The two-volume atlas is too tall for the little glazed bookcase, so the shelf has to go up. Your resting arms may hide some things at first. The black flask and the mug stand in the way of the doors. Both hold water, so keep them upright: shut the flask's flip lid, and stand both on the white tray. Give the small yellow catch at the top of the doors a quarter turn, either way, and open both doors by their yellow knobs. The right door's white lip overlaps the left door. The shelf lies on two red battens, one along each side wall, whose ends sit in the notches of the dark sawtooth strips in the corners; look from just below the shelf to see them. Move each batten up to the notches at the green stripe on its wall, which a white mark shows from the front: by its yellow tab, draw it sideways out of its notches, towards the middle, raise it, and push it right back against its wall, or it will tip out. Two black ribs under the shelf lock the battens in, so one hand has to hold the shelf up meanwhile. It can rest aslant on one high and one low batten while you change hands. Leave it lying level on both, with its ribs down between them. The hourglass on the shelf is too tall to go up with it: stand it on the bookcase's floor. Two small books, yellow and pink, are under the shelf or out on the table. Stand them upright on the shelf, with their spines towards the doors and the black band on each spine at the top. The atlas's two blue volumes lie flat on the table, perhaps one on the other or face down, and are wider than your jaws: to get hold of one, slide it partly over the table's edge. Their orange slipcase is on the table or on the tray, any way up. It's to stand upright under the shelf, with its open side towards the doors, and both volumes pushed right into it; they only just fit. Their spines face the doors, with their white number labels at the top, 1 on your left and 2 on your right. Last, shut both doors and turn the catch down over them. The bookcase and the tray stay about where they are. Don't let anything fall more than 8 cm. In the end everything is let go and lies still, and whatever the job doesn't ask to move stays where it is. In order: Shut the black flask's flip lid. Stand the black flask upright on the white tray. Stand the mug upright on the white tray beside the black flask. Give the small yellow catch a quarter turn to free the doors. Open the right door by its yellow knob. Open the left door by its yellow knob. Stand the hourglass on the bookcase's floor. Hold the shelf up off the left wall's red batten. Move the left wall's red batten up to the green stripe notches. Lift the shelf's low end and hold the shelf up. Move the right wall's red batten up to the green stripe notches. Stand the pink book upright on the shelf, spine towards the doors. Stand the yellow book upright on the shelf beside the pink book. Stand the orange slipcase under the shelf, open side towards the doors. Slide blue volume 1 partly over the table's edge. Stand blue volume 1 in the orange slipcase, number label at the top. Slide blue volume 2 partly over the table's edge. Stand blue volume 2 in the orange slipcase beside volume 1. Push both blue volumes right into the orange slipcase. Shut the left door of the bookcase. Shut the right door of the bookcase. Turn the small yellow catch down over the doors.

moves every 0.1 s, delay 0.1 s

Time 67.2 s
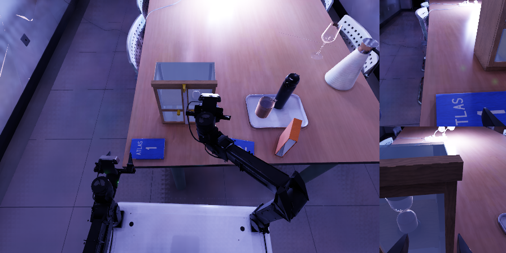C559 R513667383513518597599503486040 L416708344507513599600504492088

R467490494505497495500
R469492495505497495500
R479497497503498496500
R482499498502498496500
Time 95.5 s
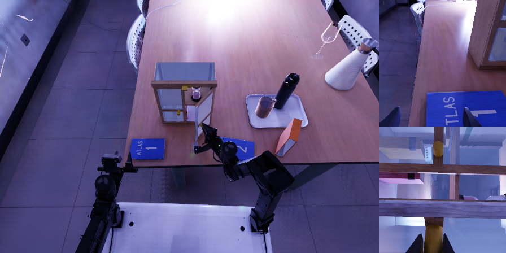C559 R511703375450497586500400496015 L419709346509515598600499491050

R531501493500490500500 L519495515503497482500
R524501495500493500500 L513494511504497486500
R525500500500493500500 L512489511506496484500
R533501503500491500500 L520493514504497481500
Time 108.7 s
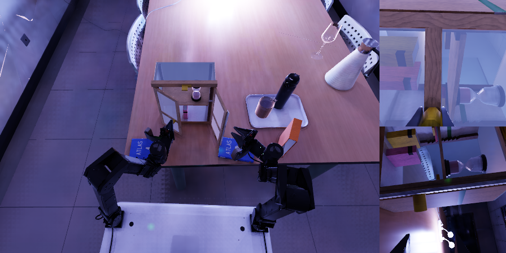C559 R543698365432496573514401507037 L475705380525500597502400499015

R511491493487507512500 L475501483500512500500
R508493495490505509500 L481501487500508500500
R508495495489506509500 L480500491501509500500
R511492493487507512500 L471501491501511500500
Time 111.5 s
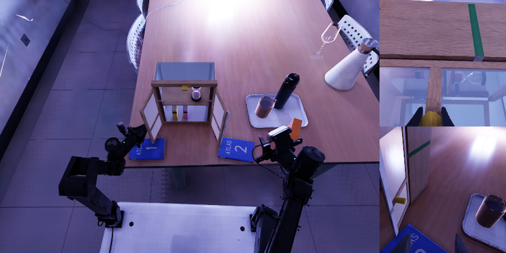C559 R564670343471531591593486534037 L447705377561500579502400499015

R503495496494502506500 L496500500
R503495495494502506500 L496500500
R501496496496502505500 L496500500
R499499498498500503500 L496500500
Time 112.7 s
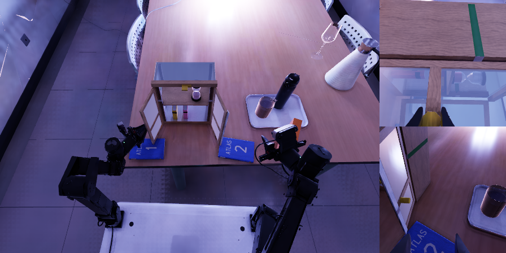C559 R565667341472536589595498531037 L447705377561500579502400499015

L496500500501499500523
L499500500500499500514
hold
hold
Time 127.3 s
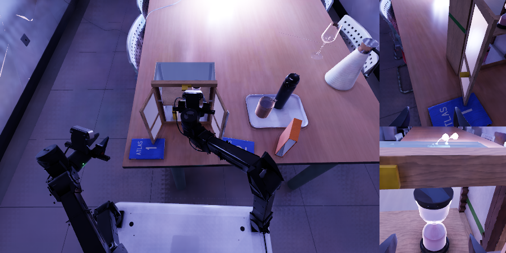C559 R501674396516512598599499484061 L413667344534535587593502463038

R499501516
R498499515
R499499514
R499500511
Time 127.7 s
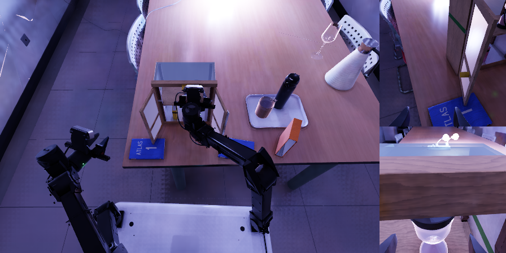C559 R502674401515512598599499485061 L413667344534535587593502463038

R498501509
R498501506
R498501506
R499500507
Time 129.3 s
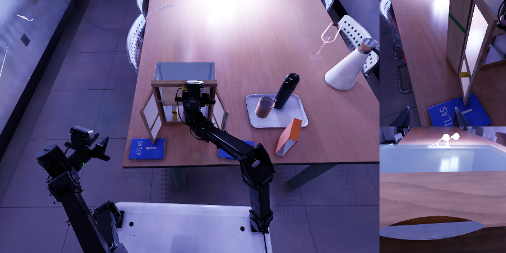C559 R503675408515512598599499485043 L413667344534535587593502463038

R499499500500499500490
R500499500500499500490
R500499500500500500490
R499499500500499500495
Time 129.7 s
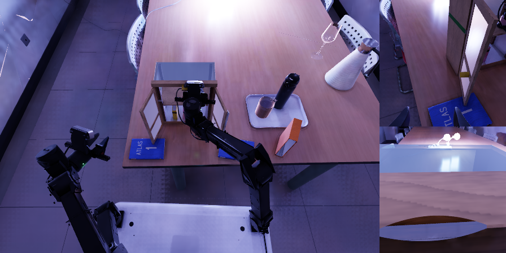C559 R502675408515512598599498486035 L413667344534535587593502463038

R499499500500500500495
R499499500500500500495
R500499500500500500505
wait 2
R500495497
R500491493
R500492478
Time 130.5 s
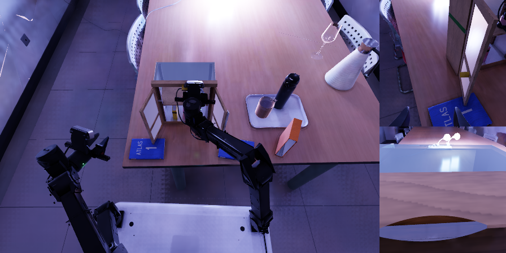C559 R502675408515512598599498486035 L413667344534535587593502463038

R499494465
R498494470
R499495471
R500497467
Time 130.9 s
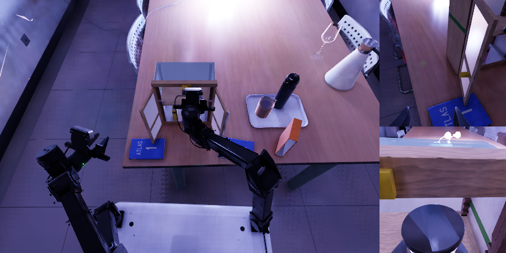C559 R501675398514513598599496487035 L413667344534535587593502463038

R500496471501501503500
R500509481501503503500
R502525487501506502500
R503530490501506501500
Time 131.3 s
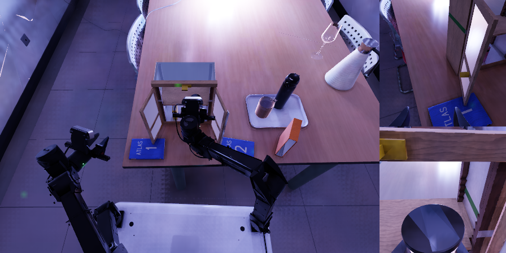C559 R501677388516513598599497484035 L413667344534535587593502463038

R501531494501506502500
R502530499502507503500
R502533500501507502500
R502534499501507502500
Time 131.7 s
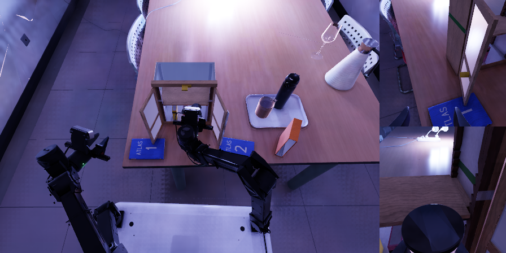C559 R502691386524513596597496476035 L413667344534535587593502463038

R502534499501507503500
R502533499501506502500
R504527511502505502500
R505522522502505502500
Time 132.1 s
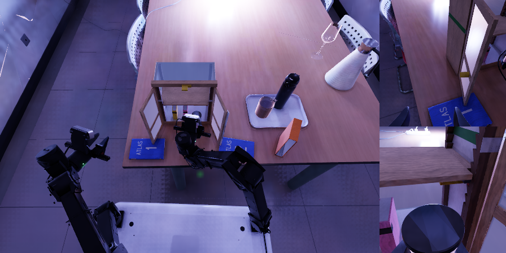C559 R502704386530513594595496470035 L413667344534535587593502463038

R505511519502504502500
R504502522
R502497527
R503498525
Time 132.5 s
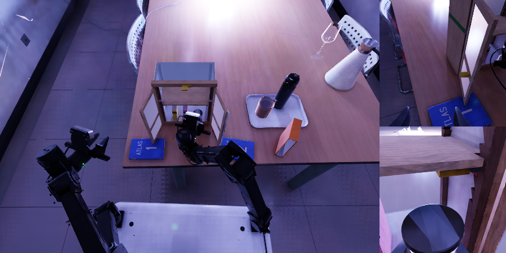C559 R504710395535512593594499465035 L413667344534535587593502463038

R503500520
R500500517
R500500516
R501500513
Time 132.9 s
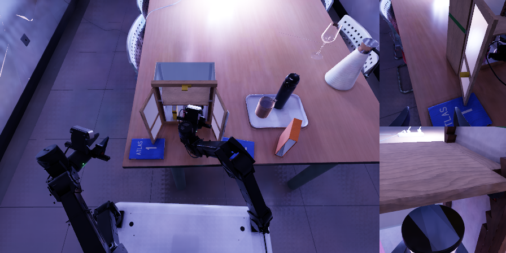C559 R506710403535512593594499465035 L413667344534535587593502463038

R501501510
R500500509
R499500506
R499503504
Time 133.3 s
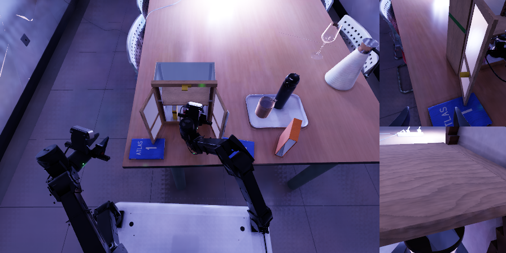C559 R507710406535512593594499465035 L413667344534535587593502463038

R499506504
R499506504
R499502503
hold
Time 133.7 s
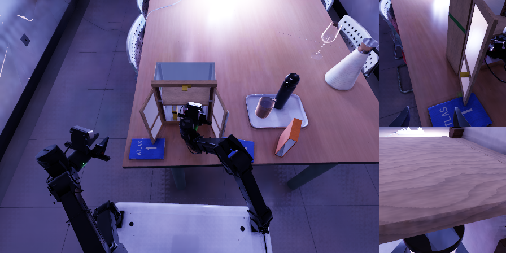C559 R506712408535512593594498465035 L413667344534535587593502463038

hold
hold
hold
R500500501500499500519
R500500501500499500519
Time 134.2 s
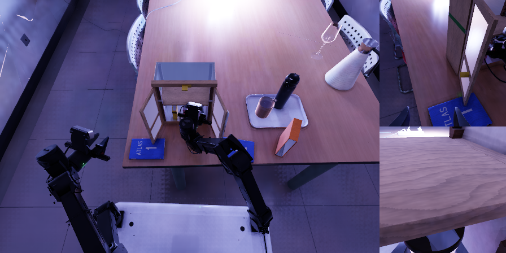C559 R506712408535512593594498465038 L413667344534535587593502463038

R500500500500500500512
hold
hold
hold
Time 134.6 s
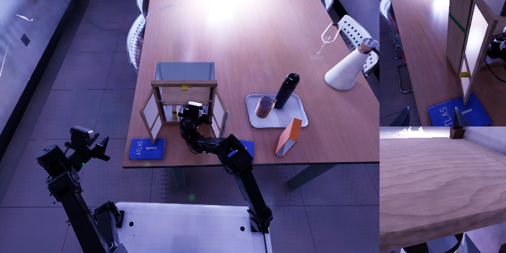C559 R507712408534512593594499466052 L413667344534535587593502463038

hold
R498500491
R496499483
R491496472
R489490466
R493492477
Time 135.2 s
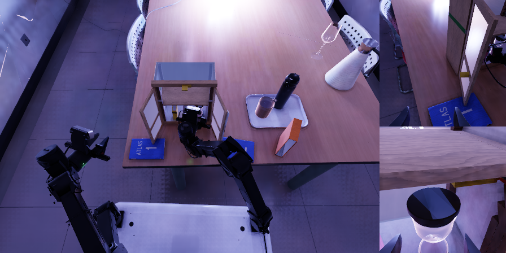C559 R504713401534513593594497466053 L413667344534535587593502463038

R496490481500500496500
R498487479498499490500
R497484483498497484500
R497484491499495481500
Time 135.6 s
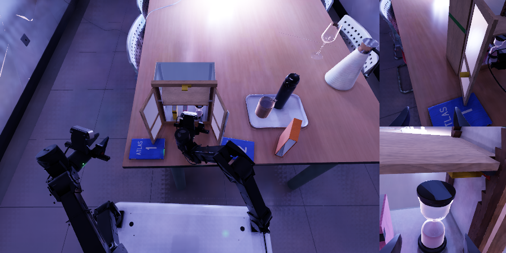C559 R501710393533511594594489468053 L413667344534535587593502463038

R500487497499494480495 L509505501502500504495
R499486499499493481495 L519509502504500508495
R499487500500493482490 L524512506507498511490
R499488500500493483490 L524514509508495513490
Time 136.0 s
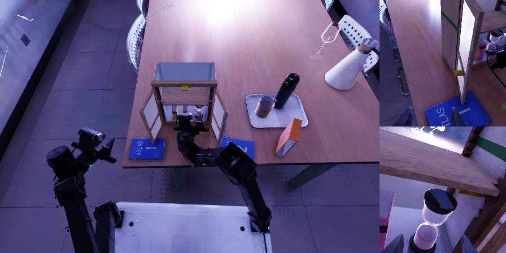C559 R501707391529507595591468475049 L418668343535535587591508460034

R499491500500494487490 L517511509507494511494
R499491500501494488490 L514510511509493511500
R499492500501493486490 L519513513510494512500
R499492500501494488490 L515510511508494510500
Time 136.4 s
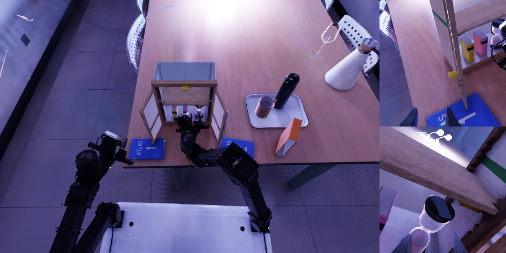C559 R501705392521503598584449483033 L431676346529532590588528461024

R499491500501493487493 L513510512510493512500
R500491499501492484500 L518514512511494515500
R500492499501491482500 L518516511511494518500
R500492499501491482500 L513512509512493518500
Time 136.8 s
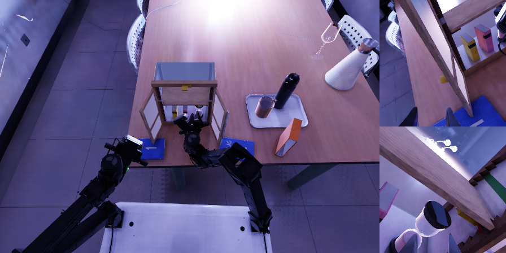C559 R501703392513500599574434490024 L440683349521527594582547468024

R499492498501491481500 L510510507512494518500
R500493498501491481500 L509509506511494518500
R500493498502491481500 L507508505510494518500
R501494498502491481500 L506507505510495518500
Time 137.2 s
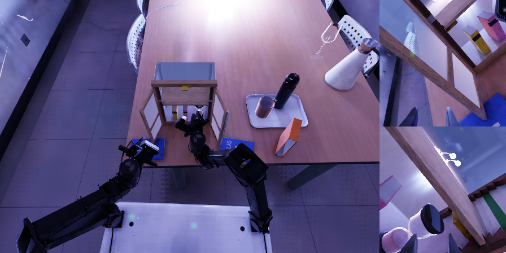C559 R502702391502499600556417498024 L446689351512520597568570478024

R501493498502490482500 L505506506509495519500
R502492498502490482500 L505506506508495519500
R502493499503490481500 L505505508508496519500
R502495499503491481500 L504506510508497519500
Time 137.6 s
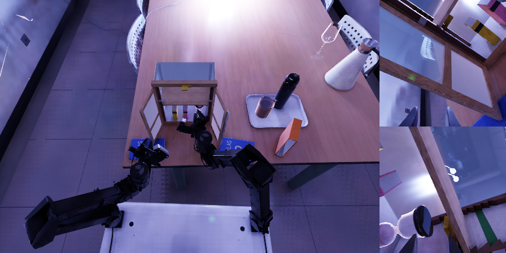C559 R503700391490498599536407502024 L450693353504512599549587488024

R503494500504491481500 L505505514507497519500
R503492501505490481500 L504504517506497519500
R504491502506490481500 L505503524506498519500
R504491502506491483500 L506502528505500518500
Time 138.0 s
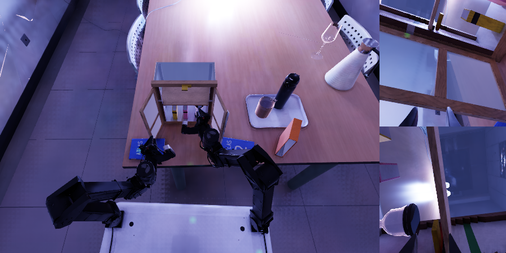C559 R506697392478498597513401500024 L453697359500506600524597495024

R502494500504494488500 L505500520504501512500
R499497499502496494500 L504498516503501508500
R498499498501498498500 L503499516502501506500
R499499498 L502500516501501506500
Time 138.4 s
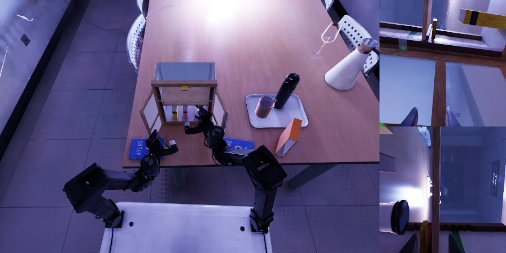C559 R507695393471497596500400497024 L456698367501502600508600498024

L502500513501500505500
L502499510501500504500
L501499508501500503500
R500498499 L500499508502500502500
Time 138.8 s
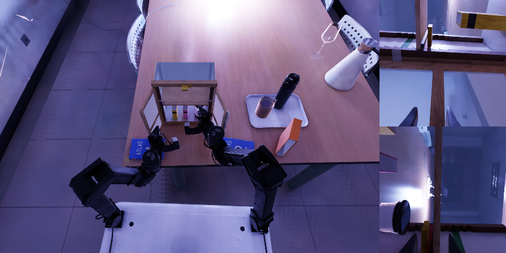C559 R507696392471497596499400497024 L457699372502502600502600498024

R500498499 L500500507501500502500
L500498507501500502500
L500498506501500502500
L499500504
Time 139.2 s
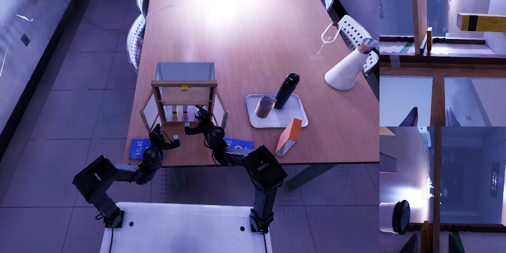C559 R507696392471497596500400497024 L458699375502501600499600499024

hold
L498499500
L498498500
L498498500
L498498500
L498498500
L498498500
L498498500
L498498500
L499498500
hold
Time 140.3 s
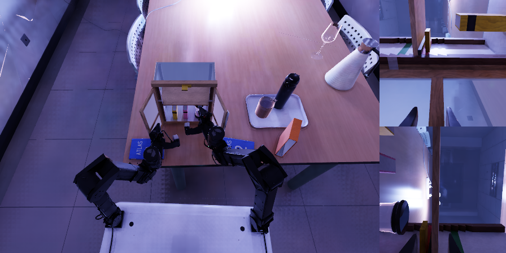C559 R507695392471496596500400496024 L458699376503501600497600499024

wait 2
R497500510
R494499518
R493502520
R496506512
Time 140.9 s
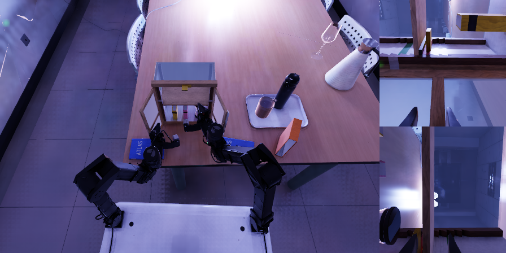C559 R505693395471494595501400494024 L458699376503501600497600499024

R497506510
R497504511
R497504511
R497505509
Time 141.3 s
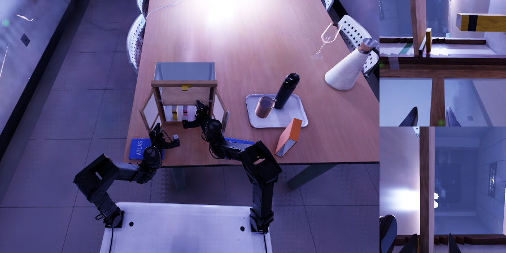C559 R504693400471495595501400495024 L458699376503501600498600499024

R497506508
R497505508
R497505509
R498505507
